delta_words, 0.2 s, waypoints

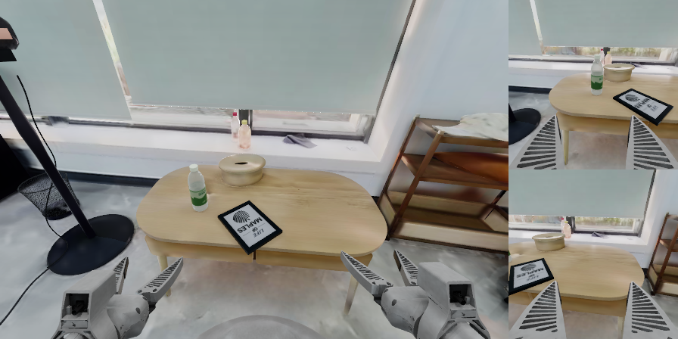R 282 436 302, -2 36 93, 100 -1 3, 119. L -234 447 289, 0 37 93, 100 0 0, 119. Base. Camera 597, 0 54 84, 100 -1 0

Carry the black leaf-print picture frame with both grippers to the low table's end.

R right 0 close 1 L right 0 close 1 B510500502
